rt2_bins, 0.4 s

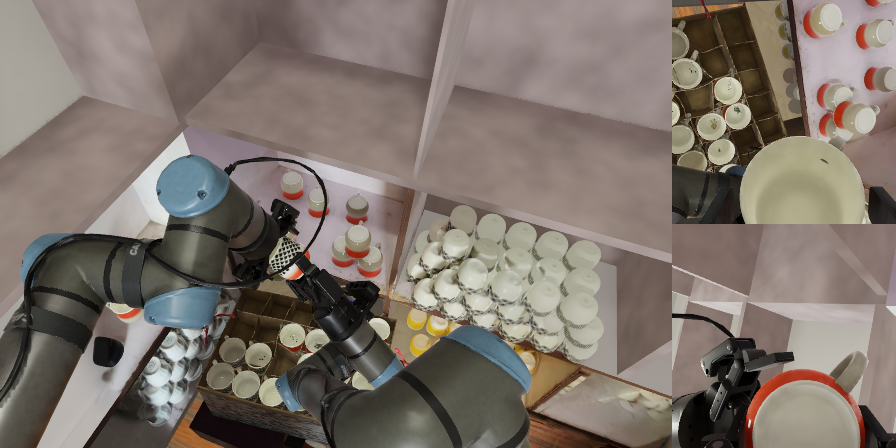R 464 189 357, 27 71 65, 25 60 -76, 68. L 462 203 368, 38 -11 -92, 89 -21 40, 87. Camera 80 -20 1002, 59 19 -78, 30 -95 0

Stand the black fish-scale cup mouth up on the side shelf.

0 127 128 128 128 128 128 129 128 128 128 128 128 128 12
